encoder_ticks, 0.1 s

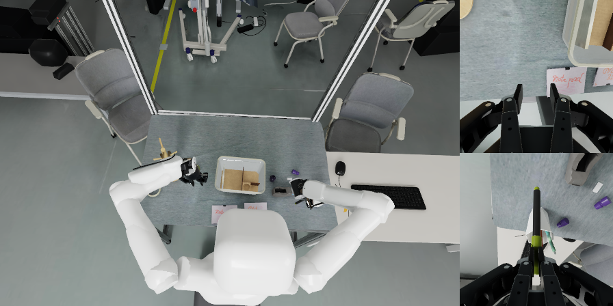R joints -98 -50 124 -114 32 -33 81, 337 -370 222, 13 -52 -85, 97 22 1, 8. L joints -82 37 -94 -94 32 49 -58, 399 169 211, -5 -14 -99, -1 -99 14, 41. Camera -19 35 1291, 48 -2 -88, 0 -100 2
930,1479,3459,746,2410,1671,2973,8,1110,2471,977,973,2412,2601,1384,41

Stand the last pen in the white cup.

899,1451,3487,745,2430,1660,3008,0,1142,2447,981,970,2418,2619,1415,40
